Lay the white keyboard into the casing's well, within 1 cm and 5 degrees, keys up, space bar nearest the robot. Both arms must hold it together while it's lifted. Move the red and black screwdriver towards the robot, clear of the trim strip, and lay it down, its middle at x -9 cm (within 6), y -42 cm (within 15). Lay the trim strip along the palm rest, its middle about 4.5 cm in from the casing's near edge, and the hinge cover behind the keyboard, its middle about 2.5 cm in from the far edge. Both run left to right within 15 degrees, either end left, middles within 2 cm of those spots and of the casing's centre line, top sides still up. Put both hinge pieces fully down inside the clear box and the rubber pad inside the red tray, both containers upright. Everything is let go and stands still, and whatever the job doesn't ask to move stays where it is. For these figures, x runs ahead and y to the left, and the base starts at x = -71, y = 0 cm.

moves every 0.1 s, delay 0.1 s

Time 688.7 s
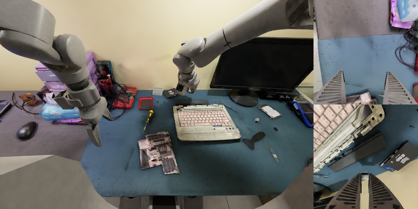C545 R548627406529586543417500555020e584512324 L443616324501600499508500600114e396475286 E500544

R463502513500490500500
R463502513500490501500
R463502513500491501500
R463502514499491500500
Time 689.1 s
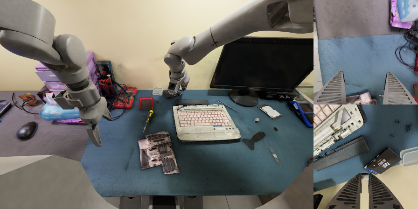C545 R534627411523586546410500545020e576514326 L443616324501600499508500600114e396475286 E500544

R462503513499491500500
R462503513500491500500
R462503512500491500500
R462502512500491500500
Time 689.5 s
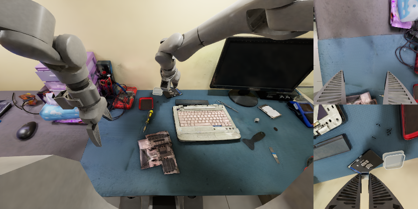C545 R522627416518586548406500535020e569517327 L443616324501600499508500600114e396475286 E500544

R476503506500494500500
R478504505499495501500
R477505507499495501500
R476505508500494500500
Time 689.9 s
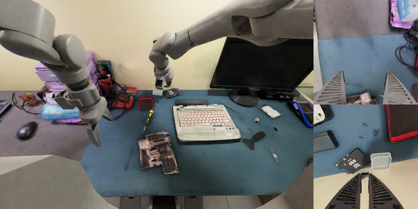C545 R512627421514586550404500527020e562521328 L443616324501600499508500600114e396475286 E500544

R484505502500496500500
R487506501500497501500
R487506503e492514498
R487507502499498500500e490515498
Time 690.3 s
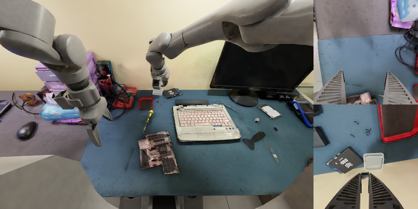C545 R506628423511585551402500522020e558524327 L443616324501600499508500600114e396475286 E500544

R491509499499498500500
R492507500
R493505501500498500500
R493505501
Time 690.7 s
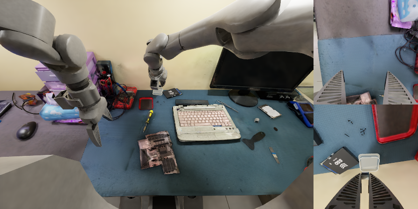C545 R504629424511586551402500521020e555527327 L443616324501600499508500600114e396475286 E500544

R493506500499498500500
R493506500
R495504499
R496503499
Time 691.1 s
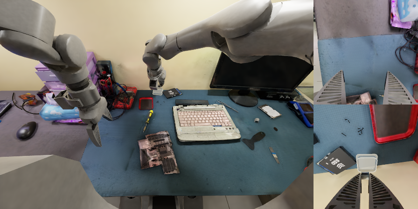C545 R502630424510586550402500519020e553529326 L443616324501600499508500600114e396475286 E500544

R498503499
R498503499
R498502498
R498502499
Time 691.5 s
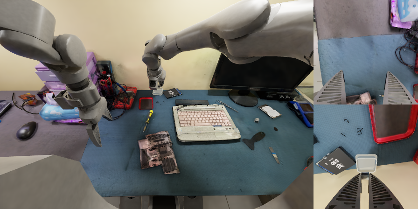C545 R502631424510586550402500519020e552530326 L443616324501600499508500600114e396475286 E500544

R498501499
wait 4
R499506501
R499510501500499500500
R499512501
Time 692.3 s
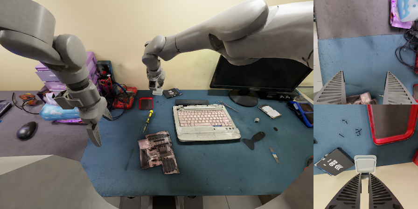C545 R501632424509586550402500518020e552531326 L443616324501600499508500600114e396475286 E500544

R500509500
R500508500
R501507500
R502507500
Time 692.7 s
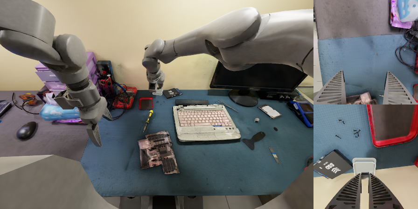C545 R500636425509586550402500518020e550534325 L443616324501600499508500600114e396475286 E500544

R502507499
R501507499
R501505500
R501502501500500500514
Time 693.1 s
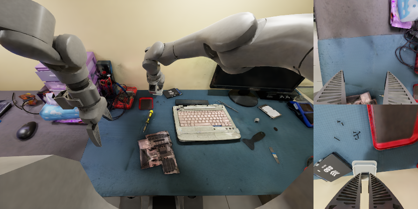C545 R500638424509586550402500518020e550535324 L443616324501600499508500600114e396475286 E500544

R502501500500500500509
R502501500
R502500501
R503498503
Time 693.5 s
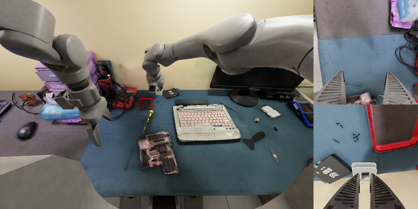C545 R500639424509586550401500517029e550536324 L443616324501600499508500600114e396475286 E500544

R502499502
R502499502
R501499502
hold
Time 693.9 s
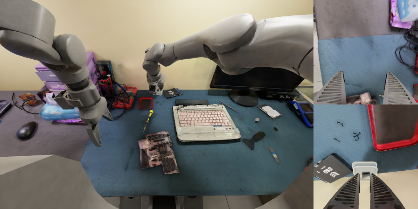C545 R501638425509586550402500518029e550536324 L443616324501600499508500600114e396475286 E500544

hold
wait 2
R498495499
R497490499
R505474497500502500500
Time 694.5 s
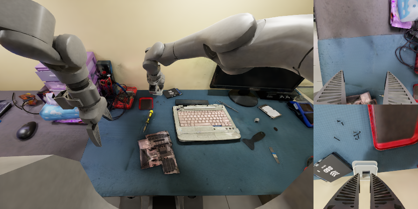C545 R500637424509586550401500517029e551533325 L443616324501600499508500600114e396475286 E500544

R513462494500506500500
R525470492501511501500
R531486489501513501500
R535496485500514501500
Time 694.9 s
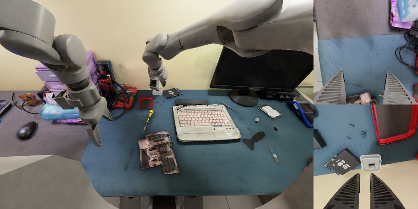C545 R508628420515586549404501528029e558525327 L443616324501600499508500600114e396475286 E500544

R534497485500515501500e523494501
R535497485500515501500e521495500
R535498484499515502500
R535499483499515501500
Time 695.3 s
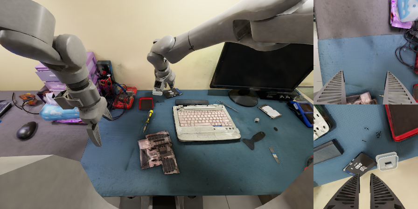C545 R522628414523586545411500546029e566523327 L443616324501600499508500600114e396475286 E500544

R535498484500515501500
R535499483500515501500
R536498483499515501500
R536498483499515501500e512487499
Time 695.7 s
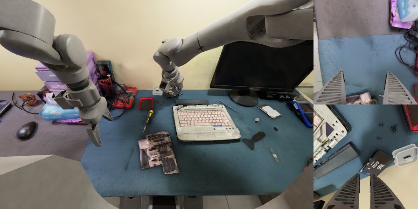C545 R533628409530586541420499561029e572521327 L443616324501600499508500600114e396475286 E500544

R535499483500515501500e511485498
R532495486501514501500
R533496485500514501500
R536498483499515500500
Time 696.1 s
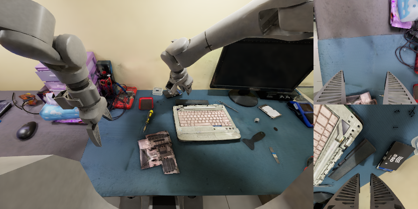C545 R548628402537587533435498576029e577517326 L443616324501600499508500600114e396475286 E500544

R536499482499515500500
R535499482500515501500e511489497
R535499481500515501500e511487496
R532495485501514501500
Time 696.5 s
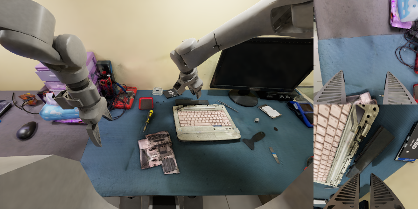C545 R561628395542587525450499586029e582515325 L443616324501600499508500600114e396475286 E500544

R533497485500514501500
R534499483499515501500
R535499481499515501500
R535499481500515501500
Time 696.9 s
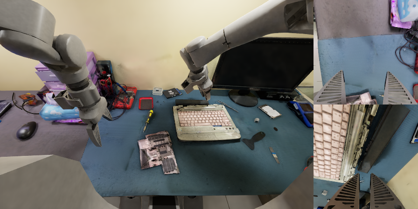C545 R575628389545588517469498595029e588513323 L443616324501600499508500600114e396475286 E500544

R534499481500515501500e512492495
R534499481499515501500e511492495
R532496486500514500500
R534497484500515500500
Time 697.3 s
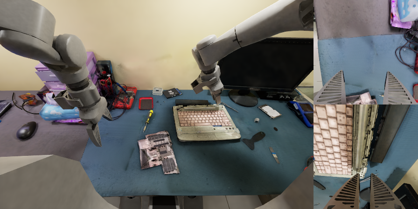C545 R587628382547588508485499599029e592512321 L443616324501600499508500600114e396475286 E500544

R534499481500515501500
R534499481500515501500
R534499481500515501500
R533499482499515501500
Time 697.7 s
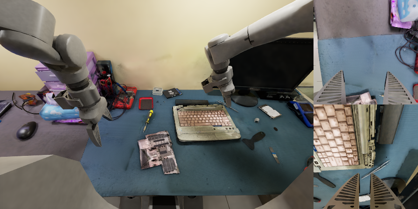C545 R602628375547588499506498600029e599512317 L443616324501600499508500600114e396475286 E500544

R533499481499516501500e512496492
R533499482500516501504e511495492
R532497485501514501500
R532497484500514501500
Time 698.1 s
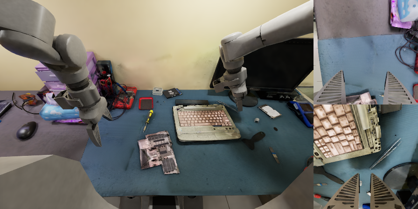C545 R616628368545588489526499597032e604512314 L443616324501600499508500600114e396475286 E500544

R532498482500515501500
R519499489500510501500
R516500489500509501500
R517500488500509501500
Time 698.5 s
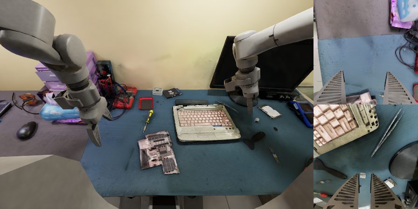C545 R625627364543589483538499593032e608513312 L443616324501600499508500600114e396475286 E500544

R519501486499510501500e504496496
R511501490499507501500e500495499
R506499500501504501500
R505501498500504501500
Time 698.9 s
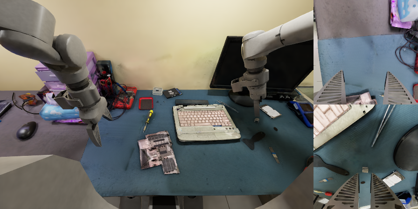C545 R632628360541588478548499588032e609513310 L443616324501600499508500600114e396475286 E500544

R507503495500504501500
R505504493499503502500
R503504493499503502500
R502504494500503501500
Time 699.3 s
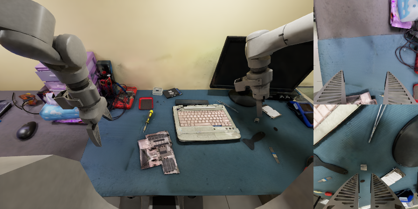C545 R635628359540589477551499586032e610513310 L443616324501600499508500600114e396475286 E500544

R502504494500503501500
R502503494499503501500e498497501
R502503495499503501500e498497502
R499500502
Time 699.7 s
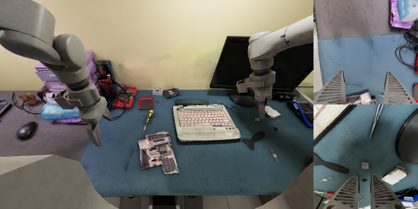C545 R638629357539588475554500584032e610513309 L443616324501600499508500600114e396475286 E500544

R497500502
R497500500
R497500500
R496500500
R496501500
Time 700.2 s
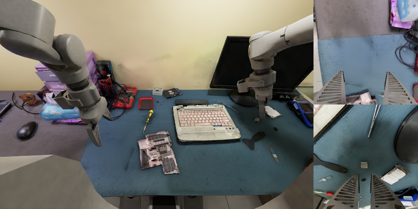C545 R638629357539589475555500584032e610513310 L443616324501600499508500600114e396475286 E500544

R497501500
hold
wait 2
R499506500
R499511500
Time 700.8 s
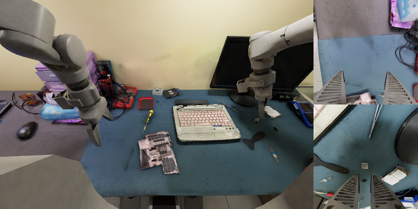C545 R637630357538589475555500584032e610514310 L443616324501600499508500600114e396475286 E500544

R500521498
R500527497
R500523496
R500517496
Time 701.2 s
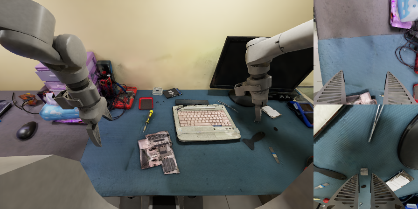C545 R637637357538589475555500584032e609518311 L443616324501600499508500600114e396475286 E500544

R500509498500501501495
R500504498500501501495
R500502499500500500494
R500501499500500500494
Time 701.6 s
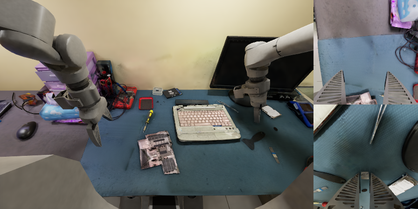C545 R637639357538589475555500584026e609520311 L443616324501600499508500600114e396475286 E500544

R500501499500500500494
R500501499500500500494
R500501499500500500494
R500501499499500500495
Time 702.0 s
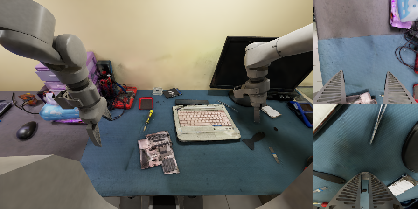C545 R637640357538589475555500584020e609520311 L443616324501600499508500600114e396475286 E500544

R500500499499500500495
R500498499500500500507
R500495499
R500475499
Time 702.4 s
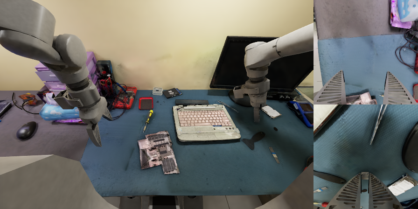C545 R636639357537589475554500584020e609518310 L443616324501600499508500600114e396475286 E500544

R502456500
R503465505
R504483506
R504495501
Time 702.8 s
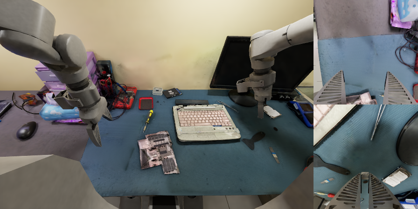C545 R636629357537590475555501584020e610512309 L443616324501600499508500600114e396475286 E500544

R504497500
R504497501
R505497501
R504498501
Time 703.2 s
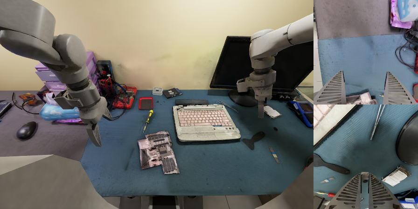C545 R636629357537589475555501584020e611512309 L443616324501600499508500600114e396475286 E500544

R502499500
hold
hold
hold
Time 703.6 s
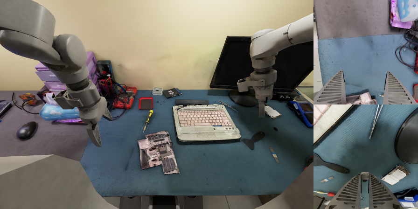C545 R637628357537589475555500584020e610512309 L443616324501600499508500600114e396475286 E500544

hold
R493500503500497500500
R487500506500494500500
R476499512500490500500
R468499517500487500500
R465499518500486500500
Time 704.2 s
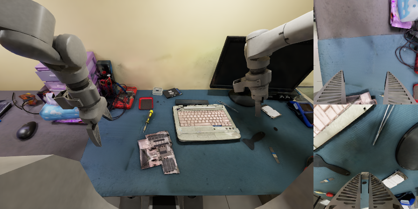C545 R629628360540589479545501589020e608510311 L443616324501600499508500600114e396475286 E500544

R465499518500486500500
R464499518501485500500
R464500517501485500500
R464499516500486500500
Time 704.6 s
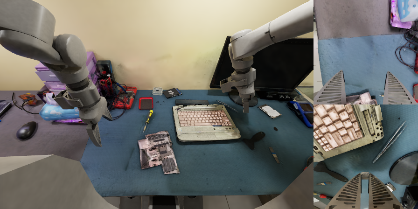C545 R616628366544589488527500596020e603508314 L443616324501600499508500600114e396475286 E500544

R464499517500486500500
R463500517500485501500
R462501517500484501500
R462501517500485501500
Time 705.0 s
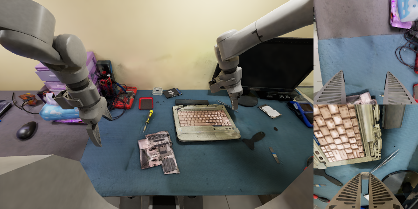C545 R603628372545589496509500600020e598507318 L443616324501600499508500600114e396475286 E500544

R462501517500485501500
R462501516500485500500
R461501515499485500500
R461502515499485501500
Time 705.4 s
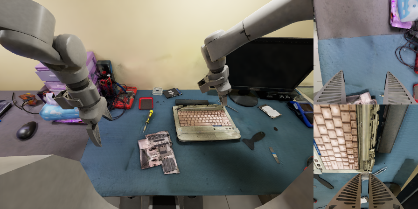C545 R590627379546589505489500599020e592506320 L443616324501600499508500600114e396475286 E500544

R462503514499485501500e487504506
R462503514499485501500e487505506
R462505510499485500500
R462504512499485500500
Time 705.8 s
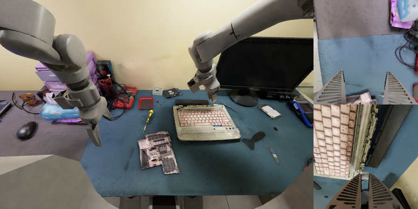C545 R576627386544589514470500595020e586506323 L443616324501600499508500600114e396475286 E500544

R461503513499485501500
R462502513499486501500
R462503513499486500500
R462503513499485500500
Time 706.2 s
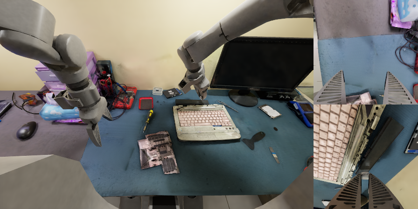C545 R563627392540589522452500588020e580506325 L443616324501600499508500600114e396475286 E500544

R461503512499485501500
R462503512499485501500
R462503513499485500500
R461503512499485500500
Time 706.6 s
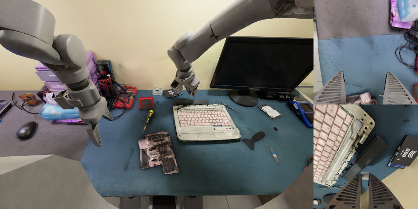C545 R549627398535589530436500577020e574507326 L443616324501600499508500600114e396475286 E500544

R460503512499486501500
R461504512499486501500e489510503
R462504512499485501500e489511502
R464505509498486500500
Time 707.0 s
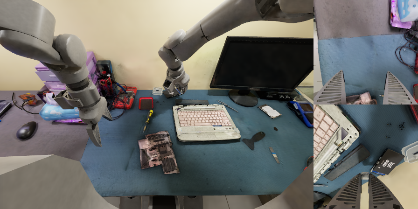C545 R535626404529589536422500563020e569509327 L443616324501600499508500600114e396475286 E500544

R462504511499485500500
R461504511499485500500
R461504510499485501500
R461503511499486501500
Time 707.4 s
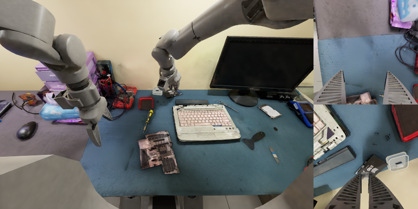C545 R522626410522589541412500547020e564512327 L443616324501600499508500600114e396475286 E500544

R462504510499486500500
R474504504499491500500
R477506502498492501500e492514500
R476506505499491501500e491516500
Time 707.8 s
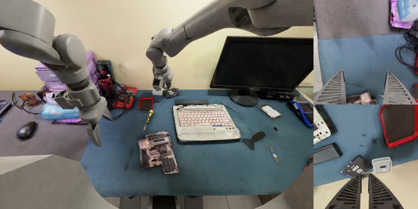C545 R511626415516589544406500534020e559515327 L443616324501600499508500600114e396475286 E500544

R478508504498491500500
R483507499498494500500
R485507499499495500500
R486508500499495501500
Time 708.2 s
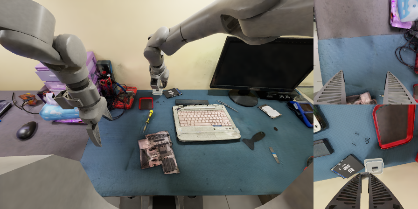C545 R506627417512589545403500526020e556519327 L443616324501600499508500600114e396475286 E500544

R487509500499496501500
R489508499499496500500
R490507498499496500500
R491507498499497500500
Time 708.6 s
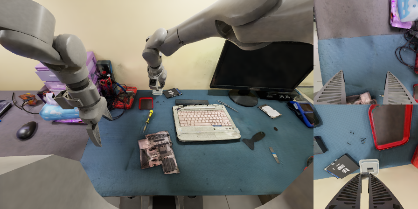C545 R502629418510589545402500521020e554522327 L443616324501600499508500600114e396475286 E500544

R492507498
R492507498499497500500
R492507498499497500500
R495506497
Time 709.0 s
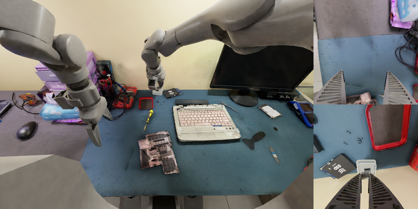C545 R500630419509589545402500519020e552524327 L443616324501600499508500600114e396475286 E500544

R496505496
R497504496
R497504496
R498504496
R498503496
